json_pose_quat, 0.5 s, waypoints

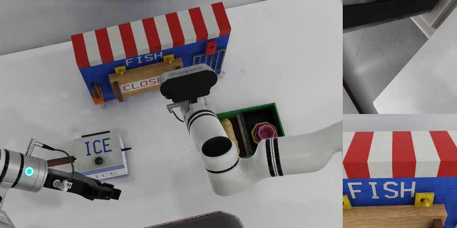R 485 -25 130, 76 4 -65, 6 -100 1, 10. L 254 154 203, -21 -73 -65, 55 47 -70, 21. Camera 99 70 1032, 32 -6 -95, -19 -98 0
{"right": {"position": [0.485, -0.025, 0.130], "rotation": [0.007, -0.907, -0.029, -0.421], "gripper": 0.010}, "left": {"position": [0.254, 0.154, 0.203], "rotation": [0.023, 0.307, 0.856, -0.415], "gripper": 0.021}}

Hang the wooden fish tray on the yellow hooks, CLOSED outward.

{"right": {"position": [0.486, -0.026, 0.129], "rotation": [0.006, -0.906, -0.027, -0.422], "gripper": 0.026}, "left": {"gripper": 0.022}}
